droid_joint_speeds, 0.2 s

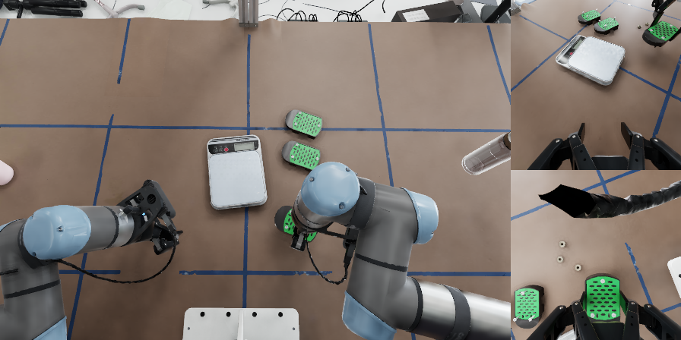R joints 21 -63 108 -94 104 186, 310 -138 66, 0 -1 -100, -94 35 0, 65. L joints -18 -102 -109 -124 -92 -24, 319 175 55, 21 -31 -93, -82 -57 0, 71. Camera 192 -21 786, 33 -1 -94, 0 -100 1

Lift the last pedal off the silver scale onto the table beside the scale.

[-0.07, -0.10, -0.12, 0.23, -0.04, 0.05, 0.43, 0.00, 0.00, 0.00, 0.00, 0.00, 0.00, 0.19]
